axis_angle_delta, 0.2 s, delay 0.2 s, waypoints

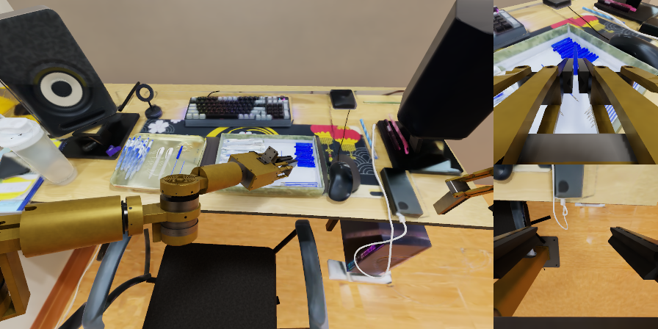R 433 -451 141, 1 3 -100, 1 -100 -3, 91. L 628 -138 43, 60 -58 -55, -69 -73 1, 6. Camera 201 -53 558, 62 6 -78, 7 -100 -3

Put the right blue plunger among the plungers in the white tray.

right position: 0.0 0.0 0.0; rotation: -0.72 -0.17 -0.67 0.1
left position: 0.7 -0.8 -1.8; rotation: -0.64 -0.76 0.04 1.1; gripper: 0.1
